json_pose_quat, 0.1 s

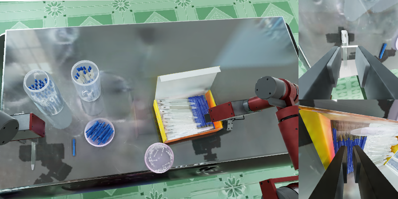R 530 -327 35, 8 47 -88, -20 87 45, 8. L 502 250 63, 0 -14 -99, 0 -99 14, 22. Camera 284 1 883, 35 -14 -92, -11 -99 11
{"right": {"position": [0.530, -0.327, 0.035], "rotation": [0.063, -0.086, 0.965, 0.239], "gripper": 0.008}, "left": {"position": [0.502, 0.250, 0.063], "rotation": [0.071, 0.997, 0.000, 0.000], "gripper": 0.022}}

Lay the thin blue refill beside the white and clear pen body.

{"right": {"position": [0.529, -0.326, 0.038], "rotation": [0.063, -0.088, 0.965, 0.238], "gripper": 0.009}, "left": {"position": [0.502, 0.251, 0.063], "rotation": [0.070, 0.998, 0.000, -0.001]}}
